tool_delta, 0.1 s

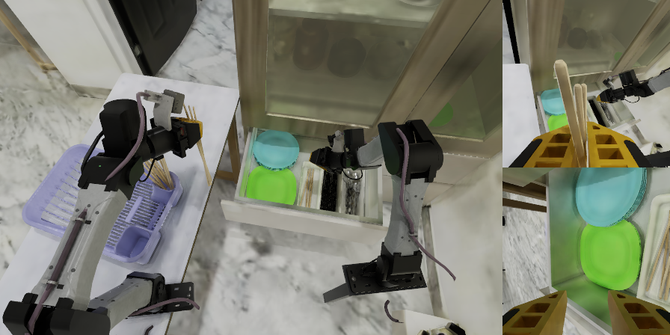R 213 948 533, -60 71 38, 74 67 -8, 33. L -139 551 409, 65 38 66, 76 -33 -56, 3. Camera 860, -2 88 47, 100 2 0

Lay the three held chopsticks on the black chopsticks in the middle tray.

R499462460520495504509 L515516509491499485497
